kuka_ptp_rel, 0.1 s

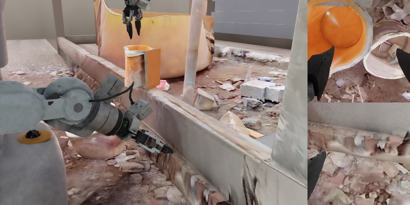R joints -87 68 24 116 19 -29 5, 422 -214 274, 80 13 -59, 16 -99 0, 92. L joints -82 -79 145 -88 -108 35 32, 546 278 531, 13 11 -99, -75 -63 -17, 70. Camera 128 -768 611, 41 85 -32, 90 -44 1

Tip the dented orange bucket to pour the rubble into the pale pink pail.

L: PTP_REL {A1 -0.05, A2 0.04, A3 -0.01, A4 -0.06, A5 0.06, A6 -0.01, A7 0.06}
